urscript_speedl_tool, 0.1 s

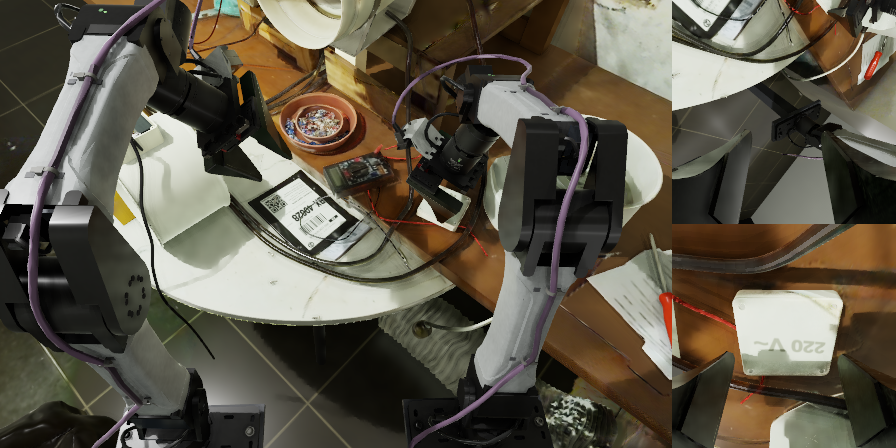R 212 659 502, -22 97 12, 51 2 86, 87. L -92 466 422, 61 76 22, 76 -64 9, 56. Camera 697, 0 83 56, 100 0 0

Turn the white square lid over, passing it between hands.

speedl(in_tool([-0.014, -0.002, 0.033, 0.00, 0.00, 0.00]), a=5) # right
rq_move(0) # right
speedl(in_tool([0.000, 0.000, 0.000, 0.00, 0.00, 0.00]), a=5) # left
rq_move(90) # left
